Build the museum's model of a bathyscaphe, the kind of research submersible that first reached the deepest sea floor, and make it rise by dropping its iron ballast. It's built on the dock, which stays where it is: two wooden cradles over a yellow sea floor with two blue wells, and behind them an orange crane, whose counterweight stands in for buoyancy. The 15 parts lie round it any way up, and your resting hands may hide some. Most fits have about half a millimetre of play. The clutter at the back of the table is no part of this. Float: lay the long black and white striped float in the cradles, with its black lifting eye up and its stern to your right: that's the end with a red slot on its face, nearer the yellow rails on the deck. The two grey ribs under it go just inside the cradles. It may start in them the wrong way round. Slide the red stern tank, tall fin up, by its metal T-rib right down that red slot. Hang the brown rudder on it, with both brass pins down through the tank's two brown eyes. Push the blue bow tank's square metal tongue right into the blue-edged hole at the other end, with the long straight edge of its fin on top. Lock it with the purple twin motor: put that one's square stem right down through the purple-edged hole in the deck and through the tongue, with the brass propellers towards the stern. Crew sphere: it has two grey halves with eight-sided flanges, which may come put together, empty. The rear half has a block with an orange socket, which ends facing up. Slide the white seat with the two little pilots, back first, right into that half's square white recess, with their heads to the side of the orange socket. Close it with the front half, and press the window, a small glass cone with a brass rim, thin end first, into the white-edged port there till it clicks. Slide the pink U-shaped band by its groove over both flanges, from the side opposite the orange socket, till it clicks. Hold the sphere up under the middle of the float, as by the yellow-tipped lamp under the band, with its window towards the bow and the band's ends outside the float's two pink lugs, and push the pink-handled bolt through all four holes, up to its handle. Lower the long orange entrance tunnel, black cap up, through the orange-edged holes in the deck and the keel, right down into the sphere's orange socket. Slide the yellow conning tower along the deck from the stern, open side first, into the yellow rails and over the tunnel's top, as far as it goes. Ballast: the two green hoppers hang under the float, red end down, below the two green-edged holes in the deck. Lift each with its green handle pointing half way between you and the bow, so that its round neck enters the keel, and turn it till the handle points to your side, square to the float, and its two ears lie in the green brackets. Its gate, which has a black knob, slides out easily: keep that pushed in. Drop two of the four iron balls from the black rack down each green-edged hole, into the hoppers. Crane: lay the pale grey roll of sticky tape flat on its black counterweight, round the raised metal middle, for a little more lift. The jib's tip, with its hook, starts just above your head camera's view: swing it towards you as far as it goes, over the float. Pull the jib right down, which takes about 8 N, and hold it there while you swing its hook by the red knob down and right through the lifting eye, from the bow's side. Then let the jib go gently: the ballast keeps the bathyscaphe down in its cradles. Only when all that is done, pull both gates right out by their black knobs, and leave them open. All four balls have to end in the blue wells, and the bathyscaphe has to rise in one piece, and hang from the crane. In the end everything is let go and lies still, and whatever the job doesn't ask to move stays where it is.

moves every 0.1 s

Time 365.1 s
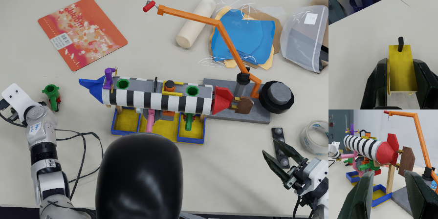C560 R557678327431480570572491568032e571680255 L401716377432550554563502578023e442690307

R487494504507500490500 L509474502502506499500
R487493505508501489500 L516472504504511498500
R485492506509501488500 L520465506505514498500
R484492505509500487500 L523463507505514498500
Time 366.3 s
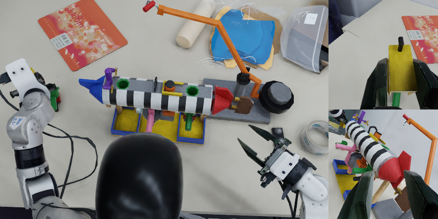C560 R544672332426489566562450561032e572679258 L421687380461542582589493546023e437687305

R488493505507501490500 L522475501504511498500
R485492506509501488500 L527470502504515498500
R490495504506501492500 L527469501504515498500
R496498502503501496500 L530470502504516498500
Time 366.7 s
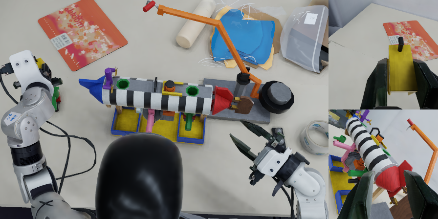C560 R540671333425493566556439557032e573679259 L430676381476539589595490530023e437684308

L530473501504515498500
L530474501504515499500
R501499501 L532474500503516499500
R501499501 L531477500503515499500
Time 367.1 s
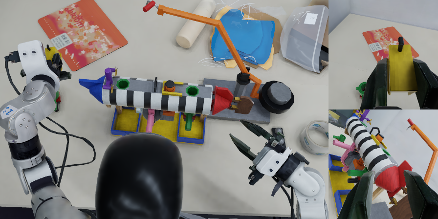C560 R540670334425493566556439556032e573679259 L440667381490534594598489514023e438680311

L533480500502516499500e493485502
L535482500502517499500e491484500
L533483501502516498500
L537484500502517497500
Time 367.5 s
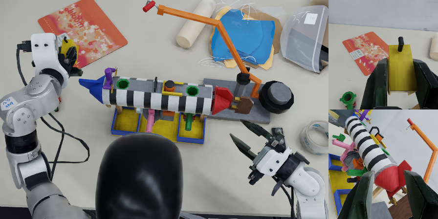C560 R540670334425493566556439556032e573679259 L451660380508531595599490494023e436675312

L536483499502517498500
L531486498502515498500
L532490497501515499500e497489501
L535489496502517499500e497488501
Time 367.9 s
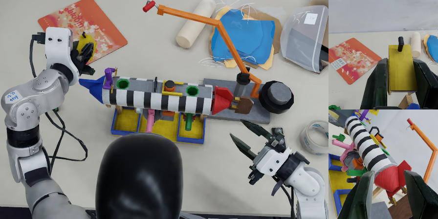C560 R540670334425493566556439556032e573679259 L464655379528528592596492473023e436671314

L531489497502515498500
L533491496502516498500
L534491494502517499500
L526492496501513499500
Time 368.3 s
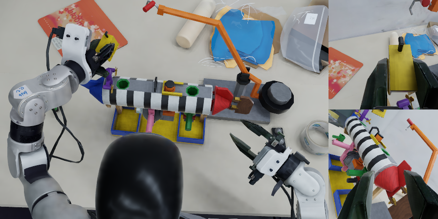C560 R540670334426493566556439556032e573679259 L475652377545526586589494455023e437668315

L528494494501514499500
L533495493502517500500
L526494495502513499500e501493502
L526495493502514500500e501492502
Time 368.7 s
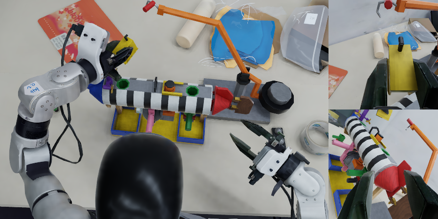C560 R540670334426493566556439556032e573679259 L486652374559526576579497439023e438666316

L531497490501518500500
L536498488501522501500
L535499489501521502500
L534501489501521502500
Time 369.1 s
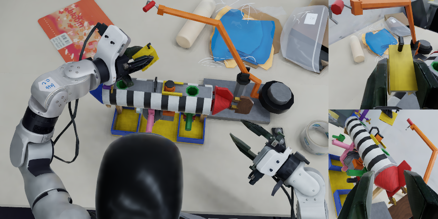C560 R540670334426493566556439556032e573679259 L499653368577529557559501420023e440663318

L533501489501521503500
L531501489501521503500
L530501490500521504500
L529501491499520504500
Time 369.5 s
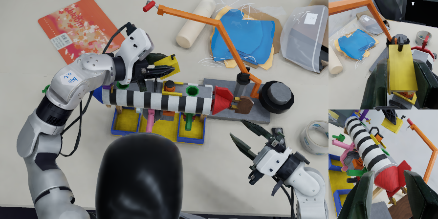C560 R540670334426493566556439556032e573679259 L509655363587533537538504407023e444660320

L527501492499520505500
L525502493499520506500
L524502494499520506500
L521506496498518507500
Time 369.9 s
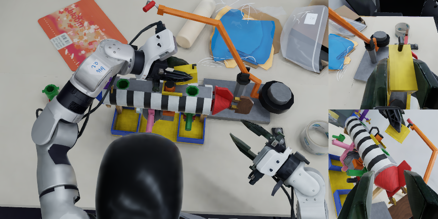C560 R540670334426493566556439556032e573679259 L519657359590542512511505401023e453654323

L516508498498515506500
L510506500498511505500
L506504500499507502500
L504503500500504500500
